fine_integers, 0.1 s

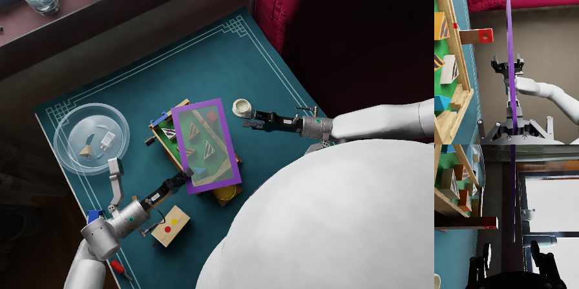R 310 -156 169, 64 77 -6, 3 5 100, 58. L 268 53 174, 12 -99 0, -1 -1 100, 5. Camera 124 56 916, 22 -14 -97, -52 -86 0
30957,-15629,16947,6669,18764,17695,5801,26842,5260,17422,15730,857,1059,493

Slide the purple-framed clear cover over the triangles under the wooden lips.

31135,-16552,16315,6404,20011,16977,5772,26537,7592,17121,15805,1391,1487,0
